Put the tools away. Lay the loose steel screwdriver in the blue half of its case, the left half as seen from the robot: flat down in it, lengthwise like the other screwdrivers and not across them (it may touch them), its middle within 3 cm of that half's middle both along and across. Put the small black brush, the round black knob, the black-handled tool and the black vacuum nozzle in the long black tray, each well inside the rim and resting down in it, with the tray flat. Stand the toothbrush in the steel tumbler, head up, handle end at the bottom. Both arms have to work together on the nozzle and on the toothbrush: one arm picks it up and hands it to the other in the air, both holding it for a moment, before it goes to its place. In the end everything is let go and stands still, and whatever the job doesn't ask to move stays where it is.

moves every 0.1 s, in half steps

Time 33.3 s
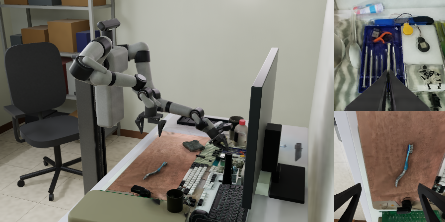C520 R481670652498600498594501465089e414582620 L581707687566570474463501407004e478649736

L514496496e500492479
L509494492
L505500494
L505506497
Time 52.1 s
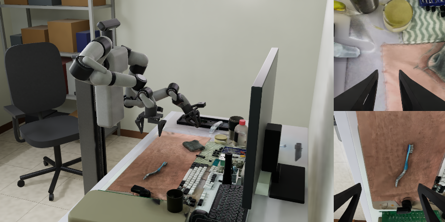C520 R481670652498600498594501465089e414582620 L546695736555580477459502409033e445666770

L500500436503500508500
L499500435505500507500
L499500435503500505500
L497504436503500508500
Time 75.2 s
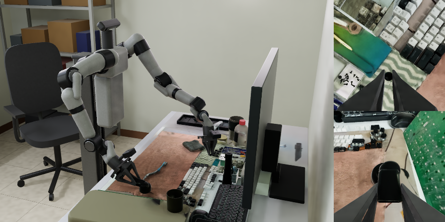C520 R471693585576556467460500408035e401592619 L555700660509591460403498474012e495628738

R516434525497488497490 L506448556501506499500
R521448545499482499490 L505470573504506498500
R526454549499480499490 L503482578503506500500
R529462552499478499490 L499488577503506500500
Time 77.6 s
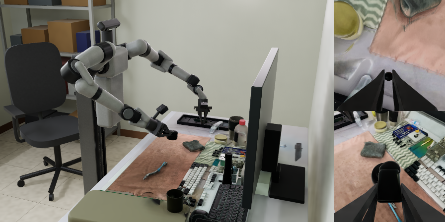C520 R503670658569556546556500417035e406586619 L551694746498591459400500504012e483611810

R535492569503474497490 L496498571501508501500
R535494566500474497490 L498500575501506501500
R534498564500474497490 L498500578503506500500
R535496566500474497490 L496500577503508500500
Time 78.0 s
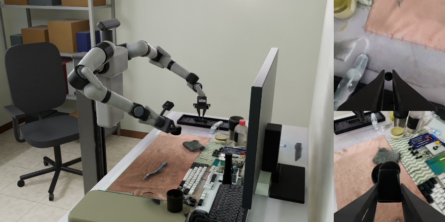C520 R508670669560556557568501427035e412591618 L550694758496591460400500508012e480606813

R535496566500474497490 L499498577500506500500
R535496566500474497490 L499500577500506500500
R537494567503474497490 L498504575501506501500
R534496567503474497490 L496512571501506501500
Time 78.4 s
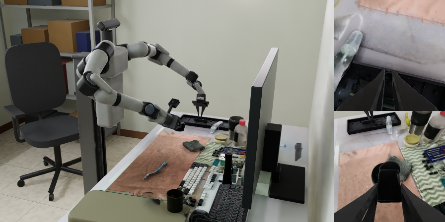C520 R515671684548556568581501442035e422599619 L550696775494591460401500514012e478603816

R534496567500474497490 L499516568501506501500
R521494543500484497490 L498510541
R522492538500486497490 L500518527501504499500
R522496535500484497490 L501524520499506499500
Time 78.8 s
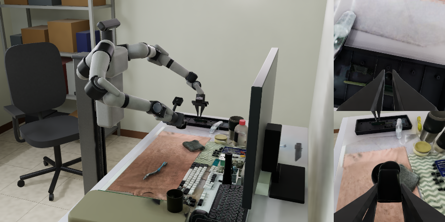C520 R519671693539556573588500452035e428604621 L549699784493592460401500517012e478605816

R524492542503482497490 L499532526
R516492527501490499490 L496518510
R514496518499492499490 L503512497
R514496518500492497490 L505514497
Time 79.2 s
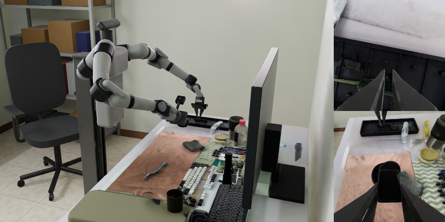C520 R521671698534556576591501459035e433606623 L549704787492592460401499517012e478609815

R514494520501492499490 L504516498
R513494519501492499490 L501514496
R509496514500494497490 L503510497
R509494511 L504506498
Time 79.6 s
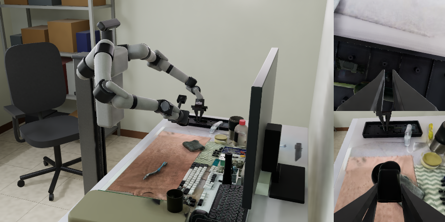C520 R523671702531555578593500463035e436608625 L549708787493592460401499517012e478612814

R509494511500496497490 L504506498
R509496508499494499490 L504506498
R509496508 L503506497
R510494506 L503504497
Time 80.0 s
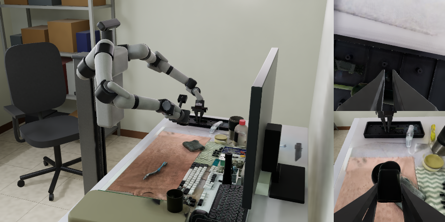C520 R523671703529556578594500465035e437609625 L549710787493591460401499517012e478614813

R507494504 L504500498
R506496500 L504498498
R506496500 L503498497
R506496500 L503498497
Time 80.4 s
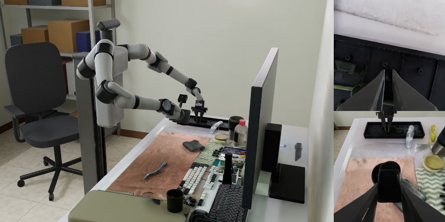C520 R524671704529556578594500465035e438609626 L549710787493591460401499517012e478614813

R506496500 L503498497
L503498497
hold
hold
hold
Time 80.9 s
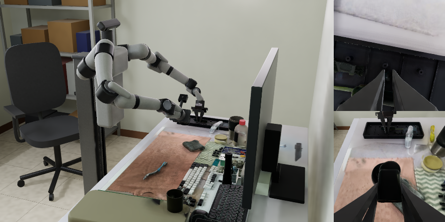C520 R524671703529556578594500465035e438609626 L549710787492591460401499517012e478615813

L500500500500502500540
L500500500500502500540
L501498501501500499534
L501498501501500499514
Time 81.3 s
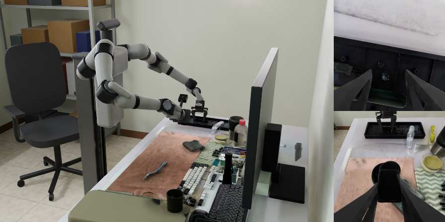C520 R524671704529556578594500466035e438609626 L549710787492591460402499518054e478615813

L501500501500500500505
hold
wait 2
L500486503
L500474503
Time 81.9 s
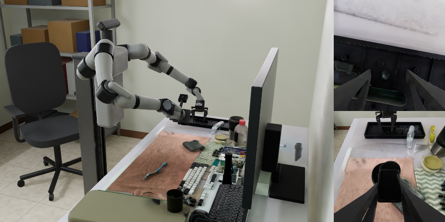C520 R524671704529556578594500466035e438609626 L549710787492592461402499518056e478614813

L500450497
L498436490
L499430480496500502500
L497432476493500502500
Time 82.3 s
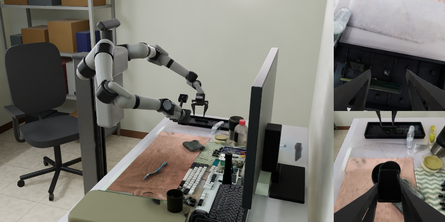C520 R524671703529556578594500466035e438609626 L549696784491590458402499518056e478603816

L489442461490504502500
L484450454489504504500
L485458447488504505500
L485462444486504504500
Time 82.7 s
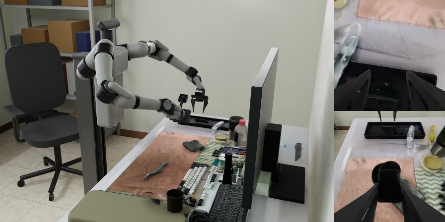C520 R524671703529556578594500466035e438609626 L547687776489587452402499520056e477597817

L480464437486506504500
L480468437486506504500
L483466437485504505500
L482468439485504505500
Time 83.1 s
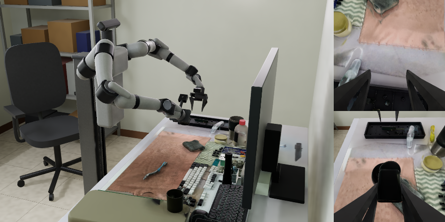C520 R524671703529556578594500466035e438609626 L543680762485581443403499524056e477595817

L480468437485506505500
L480468435485506505500
L480468435485506505500
L477468432483506507500
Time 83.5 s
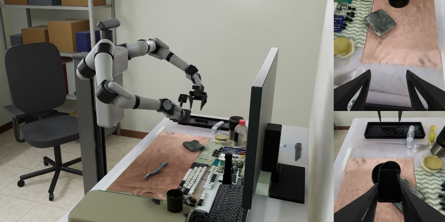C520 R524671703529556578594500466035e438609626 L541674752482575436404500527056e478594817

L476468433483506507500
L476468433483506507500
L477468432485508505500
L479468430485508505500
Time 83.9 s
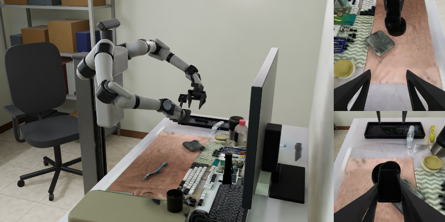C520 R524671703529556578594500466035e438609626 L537667738477566429405500531056e479596816

L477470429483506507500
L476472431483506507500
L474484429488506505500
L474492427489504504500
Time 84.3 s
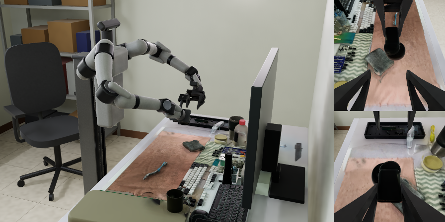C520 R524671703529556578594500466035e438609626 L534663726473559424406500534056e480599814

L475508435492504503500
L480520450
L486522461
L490514475
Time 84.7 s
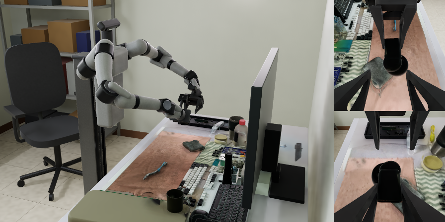C520 R524671703529556578594500466035e438609626 L531666716471557423407500536056e482606812

L489512479
L492514479
L489514477
L489510479
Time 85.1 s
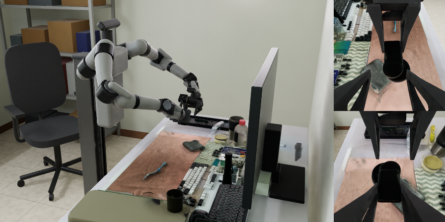C520 R524671703529556578594500466035e438609626 L529668713471557423407500536056e482609810

L492510485
L492508485
L490508484
L492510485
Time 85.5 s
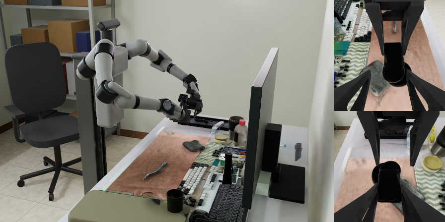C520 R524671703529556578594500466035e438609626 L529669711471557423407500536056e483611810

L492506488
L494504492
L496502496
L496502496
L496502496
L496502496
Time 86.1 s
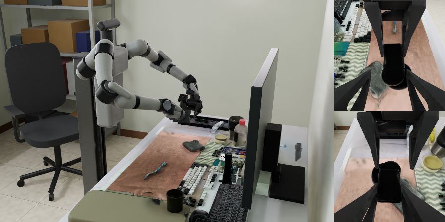C520 R524671703529556578594500466035e438609626 L528670710471556423407500535056e483612809

L496500496
hold
hold
hold
hold
